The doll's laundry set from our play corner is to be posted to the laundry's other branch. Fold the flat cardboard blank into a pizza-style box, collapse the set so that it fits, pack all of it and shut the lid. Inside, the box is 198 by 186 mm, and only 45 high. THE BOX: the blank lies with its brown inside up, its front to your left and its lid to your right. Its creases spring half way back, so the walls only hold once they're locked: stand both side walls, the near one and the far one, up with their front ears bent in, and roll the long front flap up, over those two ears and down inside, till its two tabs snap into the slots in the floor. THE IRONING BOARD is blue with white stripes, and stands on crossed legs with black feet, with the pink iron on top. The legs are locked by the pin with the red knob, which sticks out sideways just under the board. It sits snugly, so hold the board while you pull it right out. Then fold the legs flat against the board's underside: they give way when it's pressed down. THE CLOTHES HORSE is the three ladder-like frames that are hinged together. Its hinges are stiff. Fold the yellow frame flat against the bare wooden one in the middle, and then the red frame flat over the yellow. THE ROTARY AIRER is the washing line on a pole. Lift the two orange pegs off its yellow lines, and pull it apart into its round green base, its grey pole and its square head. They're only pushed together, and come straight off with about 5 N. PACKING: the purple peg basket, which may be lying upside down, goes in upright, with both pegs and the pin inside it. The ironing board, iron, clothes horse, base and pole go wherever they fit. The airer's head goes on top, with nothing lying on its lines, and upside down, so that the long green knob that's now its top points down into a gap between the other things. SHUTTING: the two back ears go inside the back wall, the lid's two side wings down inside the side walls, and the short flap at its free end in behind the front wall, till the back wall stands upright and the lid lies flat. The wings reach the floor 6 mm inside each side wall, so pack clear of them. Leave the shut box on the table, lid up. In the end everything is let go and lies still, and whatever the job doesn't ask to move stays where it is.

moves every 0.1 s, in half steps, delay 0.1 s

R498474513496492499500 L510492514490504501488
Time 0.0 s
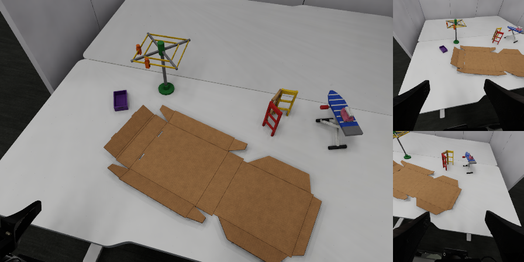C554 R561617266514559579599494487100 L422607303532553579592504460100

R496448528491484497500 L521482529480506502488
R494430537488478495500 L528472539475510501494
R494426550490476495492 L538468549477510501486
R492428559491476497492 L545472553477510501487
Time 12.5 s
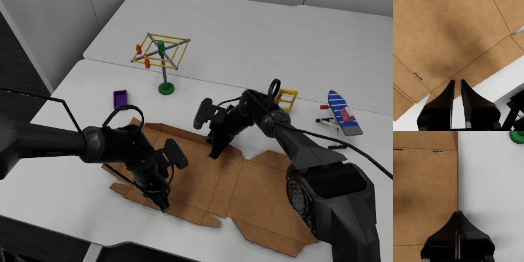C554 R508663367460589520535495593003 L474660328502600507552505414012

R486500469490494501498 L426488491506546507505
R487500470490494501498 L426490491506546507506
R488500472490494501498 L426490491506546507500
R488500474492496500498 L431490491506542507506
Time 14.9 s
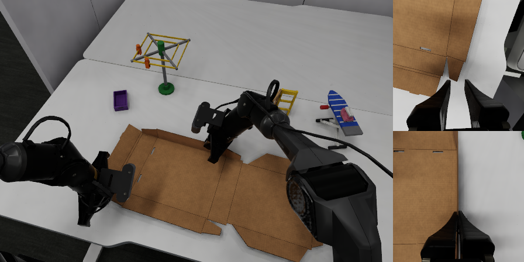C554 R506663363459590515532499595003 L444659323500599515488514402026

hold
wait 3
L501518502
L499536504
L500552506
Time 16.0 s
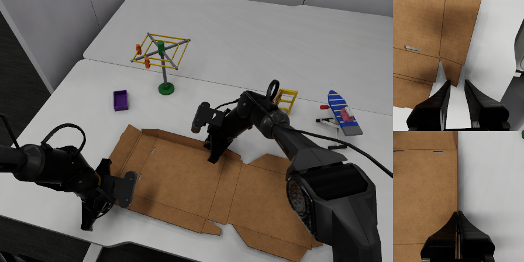C554 R506663363459590515532499595003 L443667323498599513488512402026

L513504530
L519492534
L522476533
L523470529
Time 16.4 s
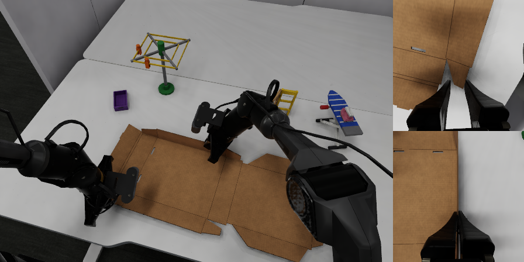C554 R506663363459590515532499595003 L444667325498599513488513401026

L529464533
L534464538505498494500
L540464544506498492500
L546468551509498489500
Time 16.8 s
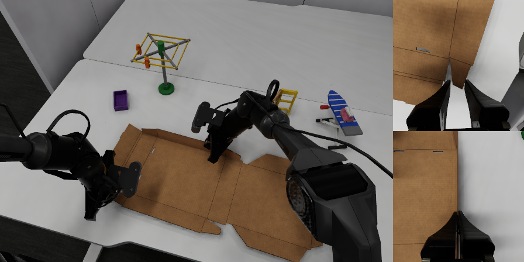C554 R506663363459590515532499595003 L444663327494599509487509401027

L552470555511498488500
L539448555511498488500
L525424555512498486500
L517434549511500488500
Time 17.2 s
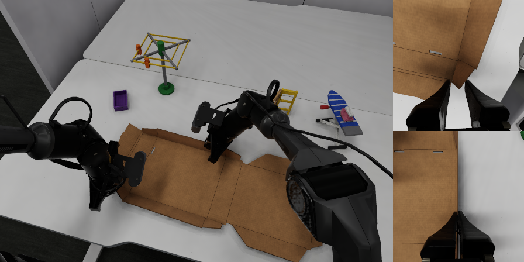C554 R506663363459590515533499595003 L448658332495599511488510401027

L511456538507500494500
L519480551503500497507
L529490569503498497507
L535498583
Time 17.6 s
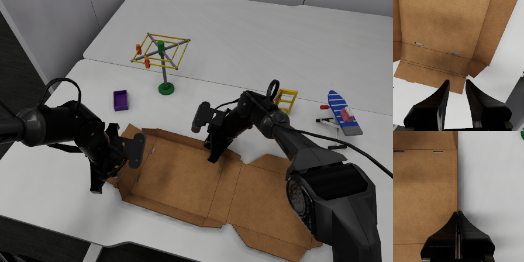C554 R506663363459590515533499595003 L449651338498599515488514402030

L527500563
L527500563501500498500
L529500571
L535500583503500497500
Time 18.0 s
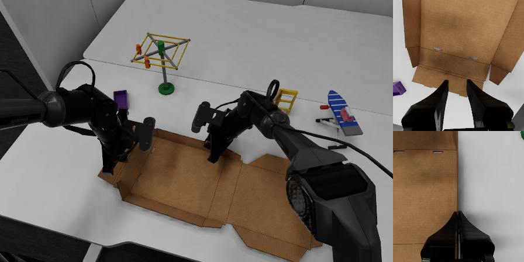C554 R506663363459590515533499595003 L453652349499599516489515402033

L528500565
L528500565503500497506
L529502571502500499506
L533502584
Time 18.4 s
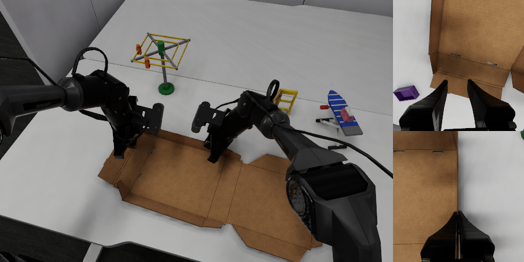C554 R506663363459590515533499595003 L458652362499599517488517402038

L524500560
L518512540
L517522528501498498500
L518544524
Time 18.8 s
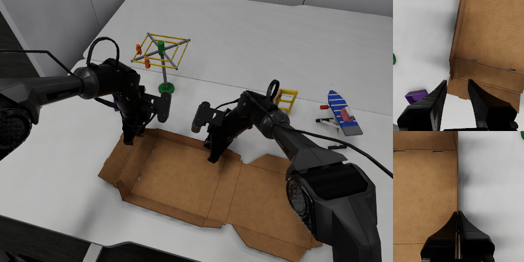C554 R506663363459590515533499595003 L461654371499598517488517402039

L519556521
L518542520
L515524514505500494500
L513508509505500496500
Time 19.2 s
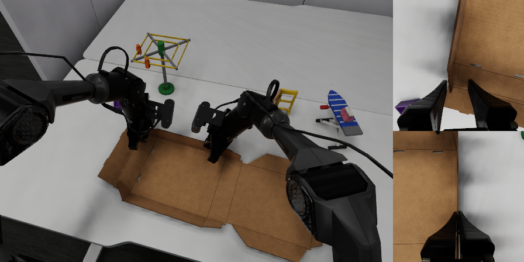C554 R506663363459590515532499595003 L462661372498599515488515402039

L508504491
L503506476
L505502475
L511496480505500496500
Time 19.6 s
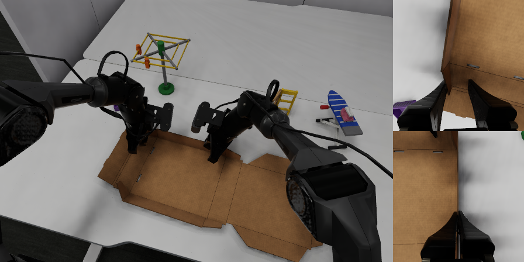C554 R506663363459590515532499595003 L461663370498599515489515402039

L509496483505500496500
L508496485
L508496485
L509496487
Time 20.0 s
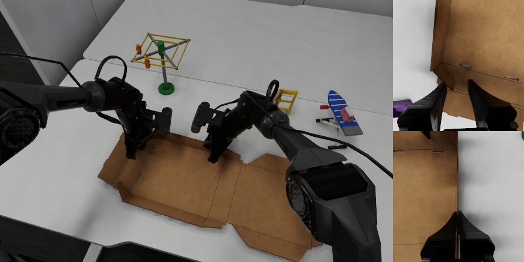C554 R506663363459590515532499595003 L461663366498599515490515402039

L511496486
L511494488
L511494495
L511494501
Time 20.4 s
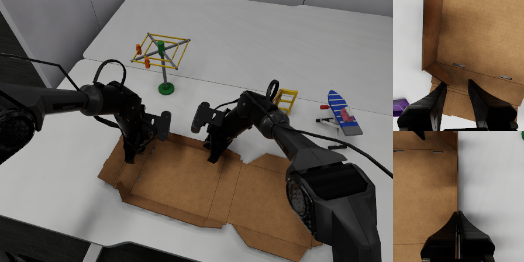C554 R506663363459590515532499595003 L460663363498599515490515402039

L512496505
L512496505
L512494505
L510494505
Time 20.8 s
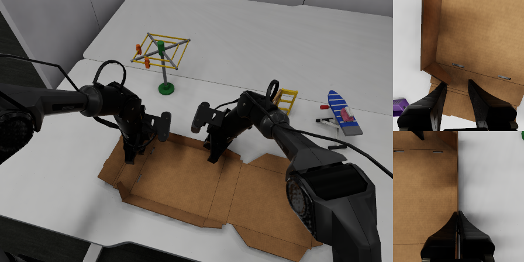C554 R506663363459590515532499595003 L461663363499599516490516402039

L507496504
L505498503
hold
hold
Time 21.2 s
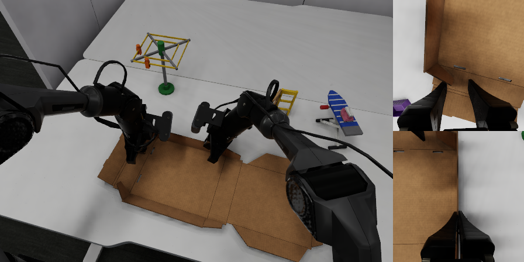C554 R506663363459590515532499595003 L462663363499599517490517402039

hold
L481466508495488491510
L462434513490476482510
L453434504488472481508
L454450493487474485500
L456478463489474491510
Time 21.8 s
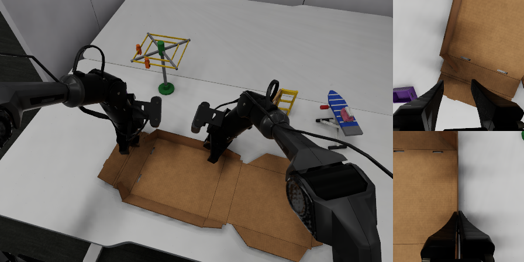C554 R506663363459590515532499595003 L457654366506598516502516401051

L450498436488470495509
L453508435489472499500
L454508438491470498510
L453506439495468497509
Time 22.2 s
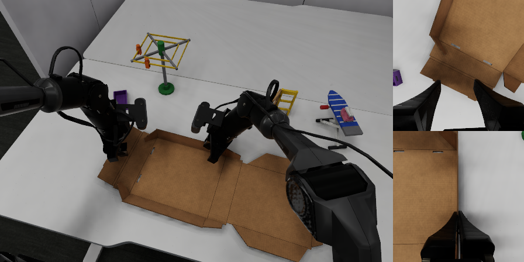C554 R506663363459590515532499595003 L450652356506599512515511402063

L449506434495466497500
L446508431495464497509
L446508431495464497509
L450508438496468499505
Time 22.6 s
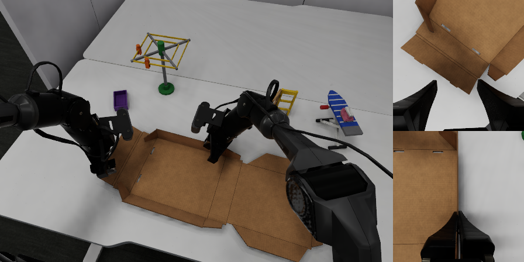C554 R506663363459590515532499595003 L444652346505599511530509405074

L463526446493484498509
L471542452491496497508
L480560454488510495512
L487570456486518494509
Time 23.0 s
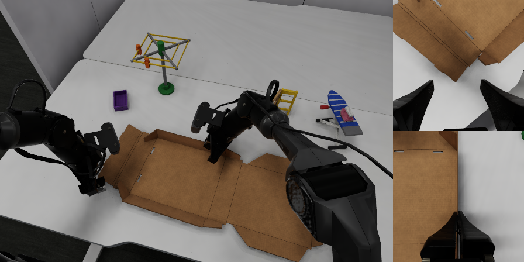C554 R506663363459590515532499595003 L437656336505600508540506408088

L504552465489514497500
L520530475493506498500
L528506483507498502500
L530498483517496507500
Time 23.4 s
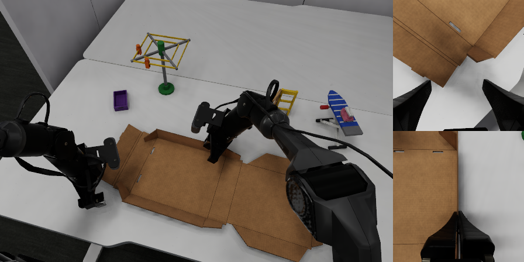C554 R506663363459590515532499595003 L438663331508600505533502406094

L532490482519498509500
L538484480515502508500
L541486477507504504500
L539488478503504503500
